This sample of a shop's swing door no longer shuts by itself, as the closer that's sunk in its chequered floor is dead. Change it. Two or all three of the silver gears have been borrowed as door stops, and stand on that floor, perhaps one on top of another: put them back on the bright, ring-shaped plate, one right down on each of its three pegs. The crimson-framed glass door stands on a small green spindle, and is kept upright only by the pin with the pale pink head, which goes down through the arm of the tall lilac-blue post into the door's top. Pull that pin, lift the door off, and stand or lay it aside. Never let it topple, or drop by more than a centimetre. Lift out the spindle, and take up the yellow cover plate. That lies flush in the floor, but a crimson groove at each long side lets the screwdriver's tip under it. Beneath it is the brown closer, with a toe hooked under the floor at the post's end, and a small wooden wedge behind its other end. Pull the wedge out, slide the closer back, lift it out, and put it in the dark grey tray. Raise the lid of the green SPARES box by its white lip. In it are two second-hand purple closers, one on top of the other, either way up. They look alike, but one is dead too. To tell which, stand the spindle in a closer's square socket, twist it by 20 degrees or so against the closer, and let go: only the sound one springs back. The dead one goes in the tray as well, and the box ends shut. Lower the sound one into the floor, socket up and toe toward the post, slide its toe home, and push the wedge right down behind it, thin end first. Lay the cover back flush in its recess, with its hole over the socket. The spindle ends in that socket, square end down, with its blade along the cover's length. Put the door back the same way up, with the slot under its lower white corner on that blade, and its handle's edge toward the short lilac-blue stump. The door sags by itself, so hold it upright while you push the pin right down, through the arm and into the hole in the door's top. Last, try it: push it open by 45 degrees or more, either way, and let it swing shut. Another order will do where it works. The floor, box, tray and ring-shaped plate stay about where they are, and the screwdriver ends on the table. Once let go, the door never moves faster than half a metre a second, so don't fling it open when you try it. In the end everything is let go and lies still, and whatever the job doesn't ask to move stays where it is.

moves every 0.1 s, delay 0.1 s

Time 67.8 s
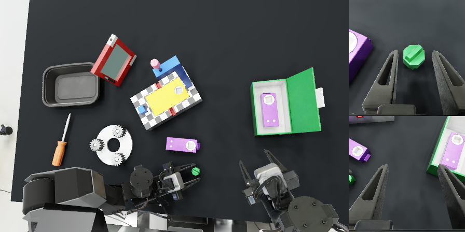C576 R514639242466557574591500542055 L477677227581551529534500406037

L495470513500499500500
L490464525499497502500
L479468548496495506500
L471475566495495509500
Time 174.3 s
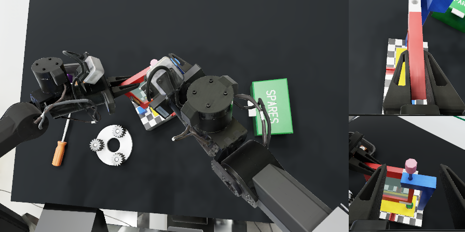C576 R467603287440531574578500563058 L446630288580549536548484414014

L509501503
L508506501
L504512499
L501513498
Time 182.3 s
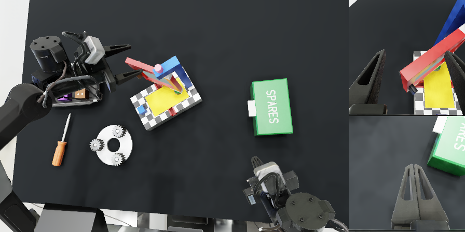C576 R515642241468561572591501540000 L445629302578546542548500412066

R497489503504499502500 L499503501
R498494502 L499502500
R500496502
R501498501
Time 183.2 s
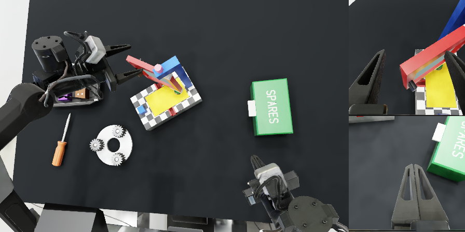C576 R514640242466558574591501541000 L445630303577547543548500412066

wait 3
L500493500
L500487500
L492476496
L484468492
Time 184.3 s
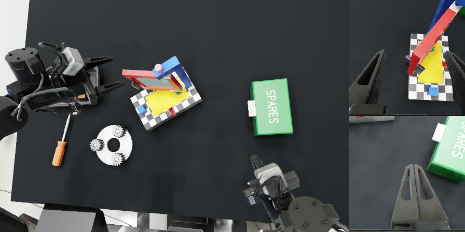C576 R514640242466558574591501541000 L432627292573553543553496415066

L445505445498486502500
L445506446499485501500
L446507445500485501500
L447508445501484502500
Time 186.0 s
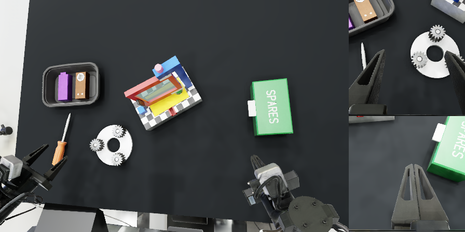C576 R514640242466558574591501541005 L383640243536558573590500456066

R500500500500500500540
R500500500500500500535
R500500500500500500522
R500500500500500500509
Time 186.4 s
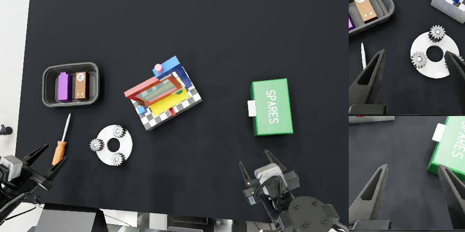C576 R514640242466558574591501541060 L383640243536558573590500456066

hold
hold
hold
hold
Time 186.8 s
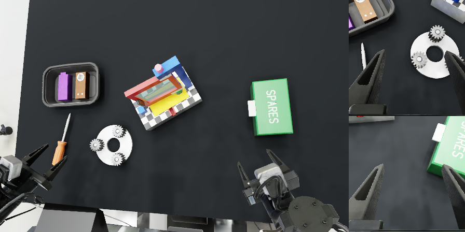C576 R514640242466558574591501541064 L383640243536558573590500456066

hold
hold
hold
hold
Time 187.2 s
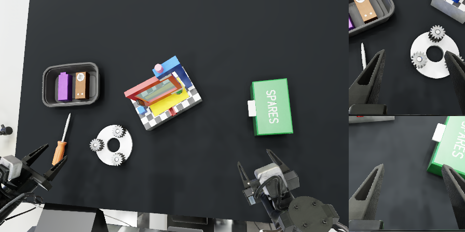C576 R514640242466558574591501541064 L383640243536558573590500456066

hold
hold
hold
hold
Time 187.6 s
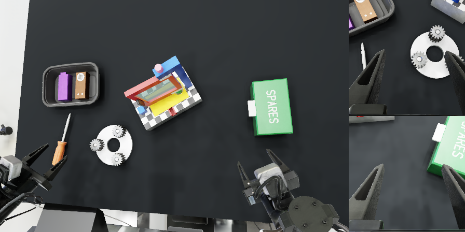C576 R514640242466558574591501541064 L383640243536558573590500456066

done
